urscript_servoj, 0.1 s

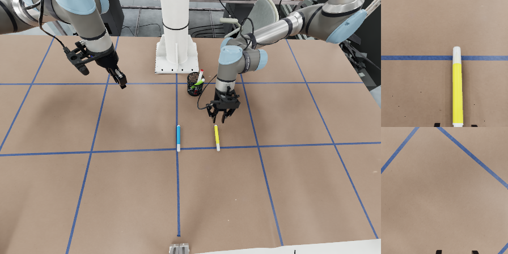R joints 35 -68 125 -109 112 114, 361 -232 196, 0 -1 -100, -76 -64 1, 40. L joints -28 -115 -100 -105 -86 -71, 476 198 52, 39 0 -92, -1 -100 0, 41. Camera 802 9 703, -41 7 -91, 6 100 5
servoj([0.6064, -1.1826, 2.1813, -1.8977, 1.9618, 1.9848]) # right
rq_move(138) # right
servoj([-0.4816, -2.0143, -1.7391, -1.8396, -1.5059, -1.2475]) # left
rq_move(136) # left

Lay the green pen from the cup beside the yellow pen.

rq_move(137) # right
servoj([-0.4934, -2.0165, -1.7485, -1.8199, -1.5325, -1.2392]) # left
rq_move(137) # left
